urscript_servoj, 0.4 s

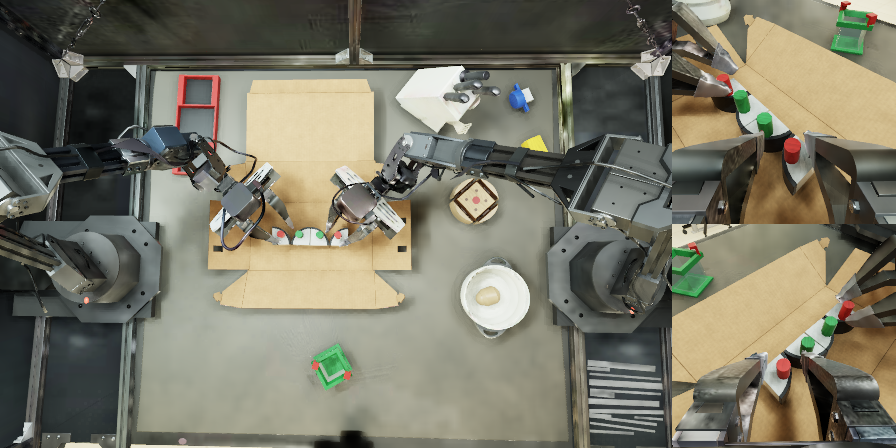R joints -29 30 13 -107 -56 56, 66 28 54, -60 60 -52, 71 71 0, 30. L joints 44 13 47 105 -60 -34, 72 130 55, -57 -64 -51, -74 67 -1, 30. Camera 4 4 860, 10 3 -99, 2 -100 -3
servoj([-0.4981, 0.5293, 0.2325, -1.8630, -0.9798, 0.9808]) # right
rq_move(137) # right
servoj([0.7612, 0.2210, 0.8164, 1.8280, -1.0518, -0.5864]) # left
rq_move(138) # left

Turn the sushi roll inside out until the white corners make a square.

servoj([-0.5048, 0.5294, 0.2363, -1.8698, -0.9814, 0.9839]) # right
rq_move(124) # right
servoj([0.7630, 0.2281, 0.8191, 1.8475, -1.0572, -0.5990]) # left
rq_move(126) # left
